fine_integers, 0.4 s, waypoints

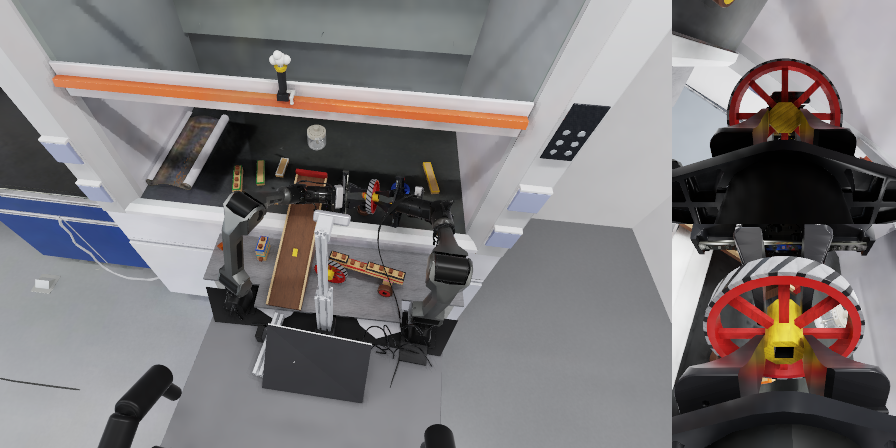R 329 -112 164, 44 81 -38, 59 6 80, 28. L 334 -66 157, 20 -98 -8, 60 5 80, 30. Camera -461 -101 1108, 57 10 -82, 17 -98 1
32949,-11215,16409,-12599,-22710,-17406,2765,33365,-6579,15680,15194,6805,-3299,2963

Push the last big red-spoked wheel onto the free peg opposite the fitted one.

33010,-11308,16407,-12614,-22713,-17417,1196,33649,-6675,15675,15224,6817,-3099,1212
